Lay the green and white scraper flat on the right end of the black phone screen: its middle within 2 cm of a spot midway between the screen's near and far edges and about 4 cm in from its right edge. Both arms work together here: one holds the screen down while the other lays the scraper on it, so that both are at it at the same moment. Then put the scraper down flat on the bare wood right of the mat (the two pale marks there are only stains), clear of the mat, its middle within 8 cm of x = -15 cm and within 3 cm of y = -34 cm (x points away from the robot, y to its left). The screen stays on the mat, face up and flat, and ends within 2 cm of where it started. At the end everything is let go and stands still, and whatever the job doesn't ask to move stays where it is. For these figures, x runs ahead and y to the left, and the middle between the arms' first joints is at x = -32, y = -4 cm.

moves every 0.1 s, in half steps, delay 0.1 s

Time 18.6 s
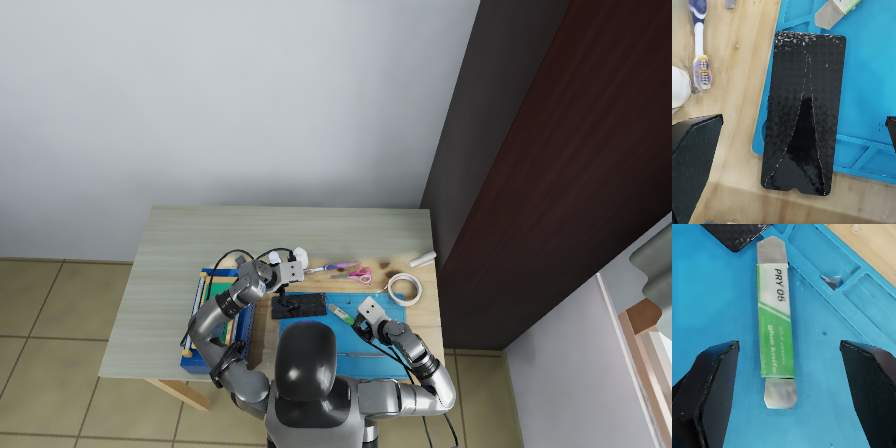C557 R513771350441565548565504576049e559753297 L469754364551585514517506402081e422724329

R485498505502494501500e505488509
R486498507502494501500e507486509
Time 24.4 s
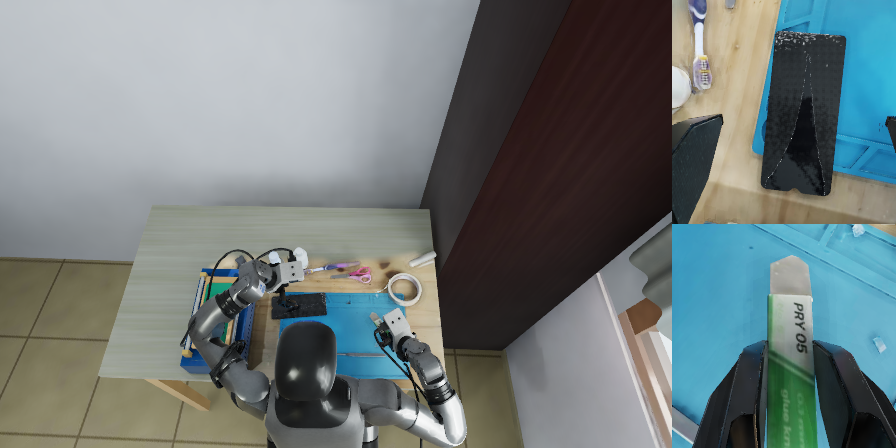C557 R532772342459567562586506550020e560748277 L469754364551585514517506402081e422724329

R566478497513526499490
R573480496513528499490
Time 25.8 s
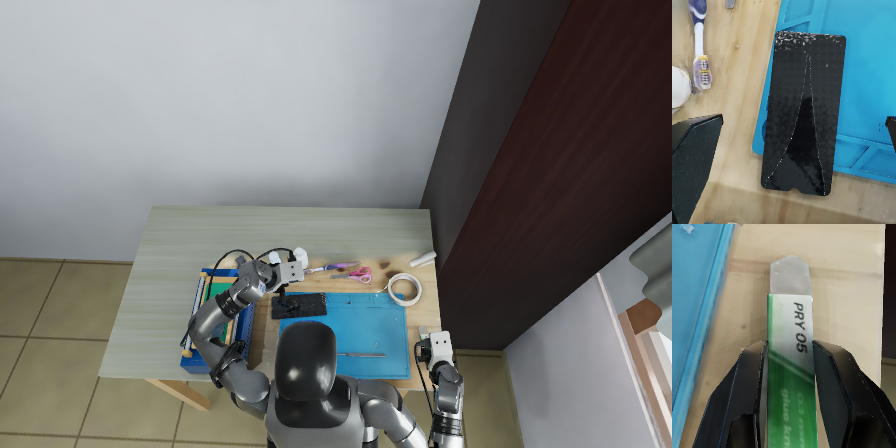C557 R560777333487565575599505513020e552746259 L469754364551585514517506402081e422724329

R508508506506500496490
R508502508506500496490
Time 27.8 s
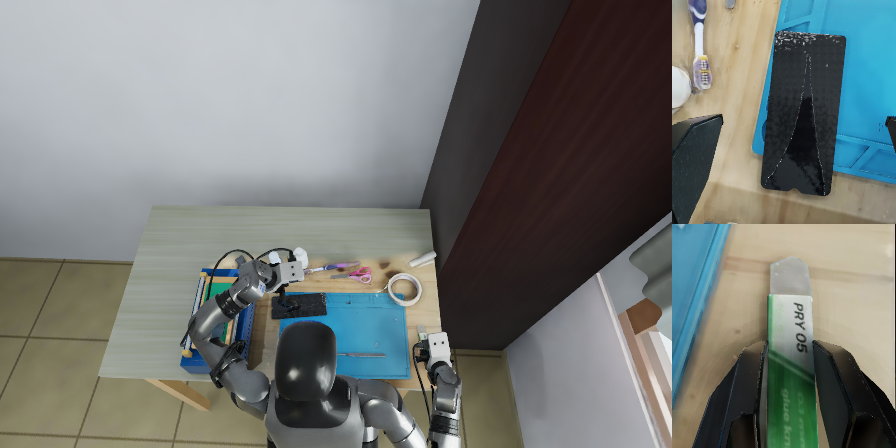C557 R560780335487561578599503514020e551748259 L469754364551585514517506402081e422724329

R508506492496502498524
R509506493496504498516
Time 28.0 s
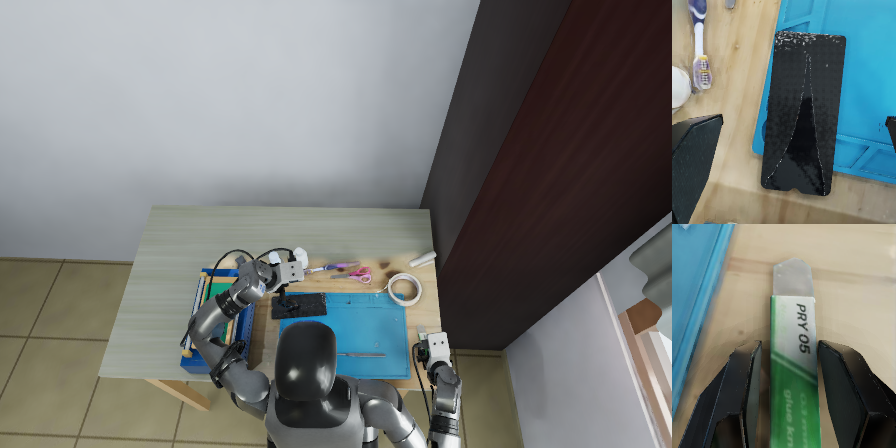C557 R560780335485561578599504516034e551748259 L469754364551585514517506402081e422724329

R512506492497506497500
R512506492497506497500
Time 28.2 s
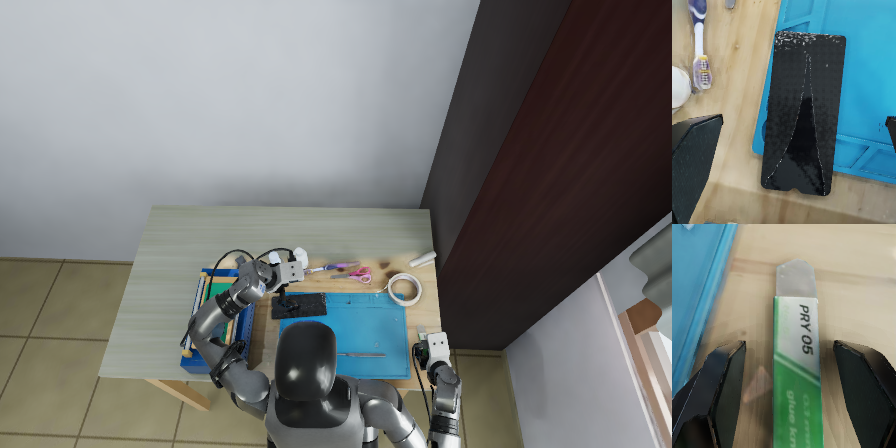C557 R559780335485561578599504516042e551748259 L469754364551585514517506402081e422724329

R512506492495506496500
R512506492495506496500
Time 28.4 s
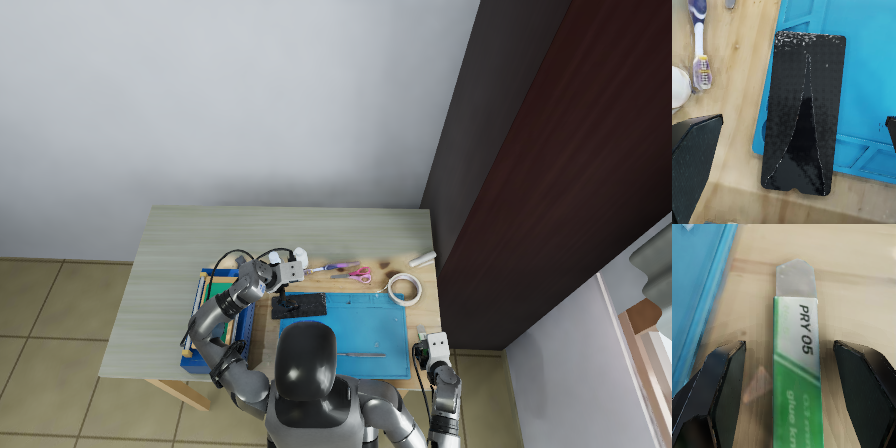C557 R560780335485561578599504516042e551748259 L469754364551585514517506402081e422724329

R512474487496504498505
R512444486496504498505
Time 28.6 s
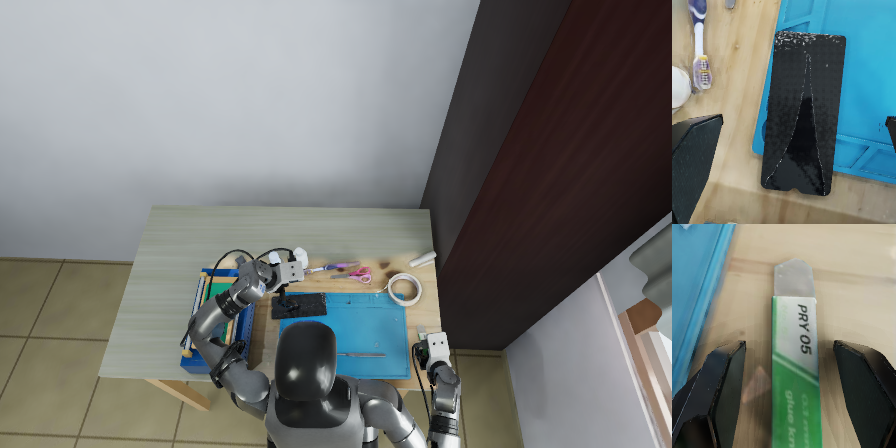C557 R560780335487562577599503515043e551747259 L469754364551585514517506402081e422724329

R510412465500502500525
R505388457508498497523
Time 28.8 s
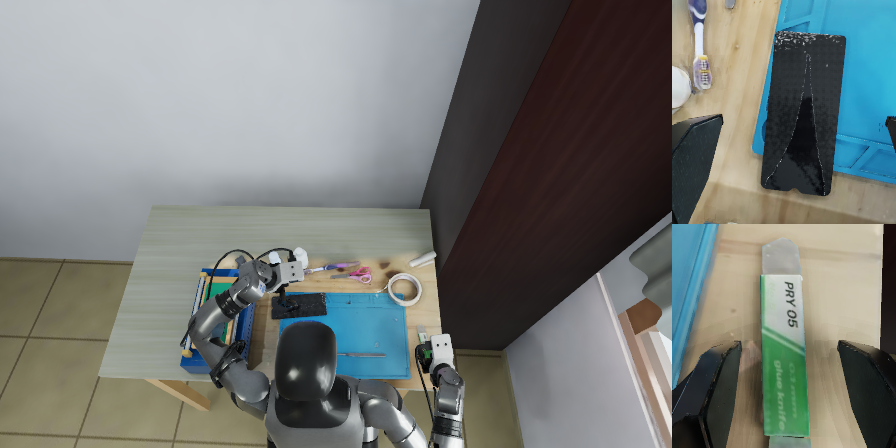C557 R562777331488566574599505512052e551744257 L469754364551585514517506402081e422724329

R505418467510498497512
R500452494510496497500
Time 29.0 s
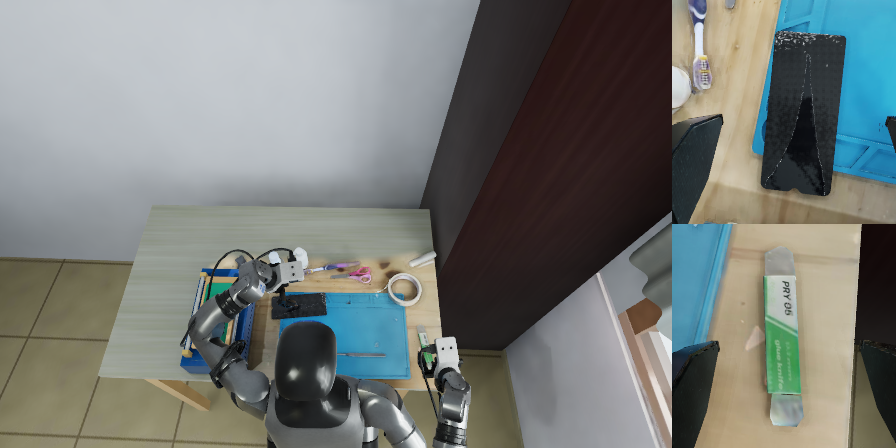C557 R562769326489566574599505511068e551740254 L469754364551585514517506402081e422724329

R501476509510496497500
R501484507508498497500
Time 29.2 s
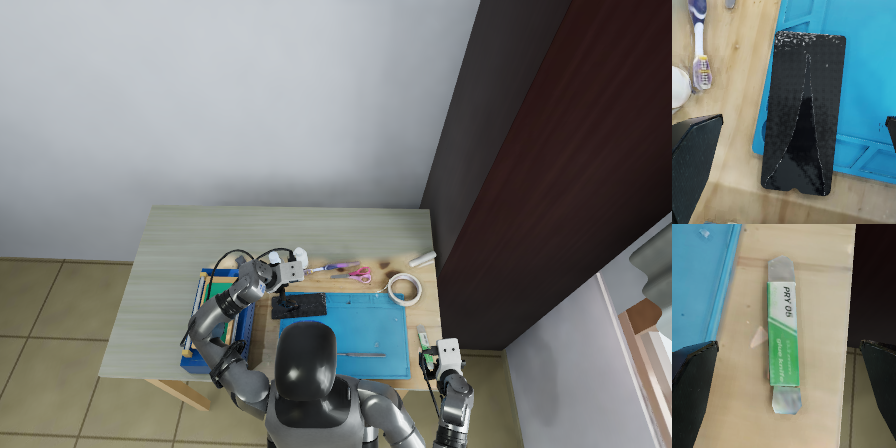C557 R562767325488565575599504512069e550739253 L469754364551585514516506402081e422724329

R501486507506498496500
R503486508506498496500
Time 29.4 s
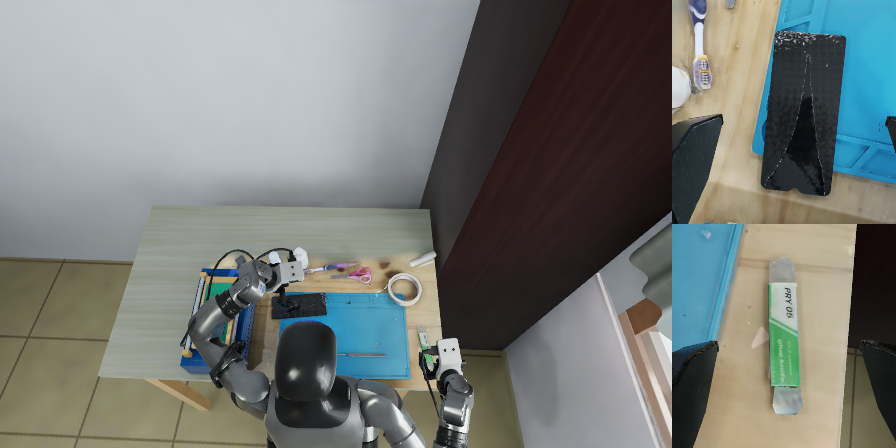C557 R562766325488565575599504512069e550739253 L469754364551585514516506402081e422724329

R500490506
R500494504
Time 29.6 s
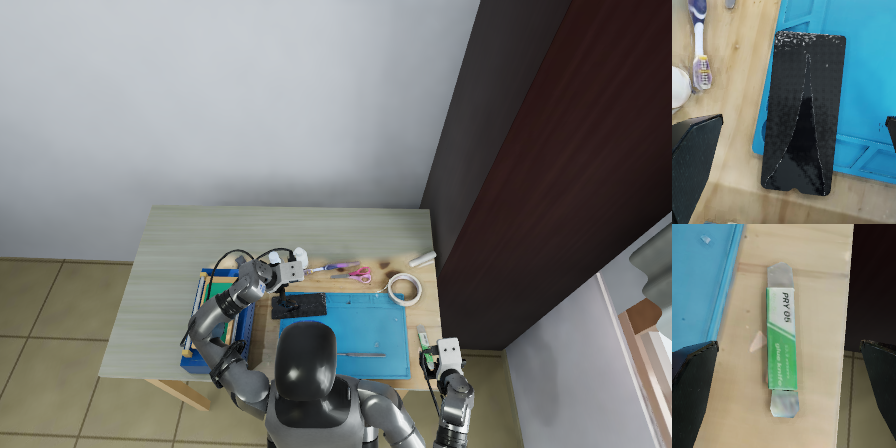C557 R562765326488564576599503513069e550739253 L469754364551585514516506402081e422724329

R499496502
hold
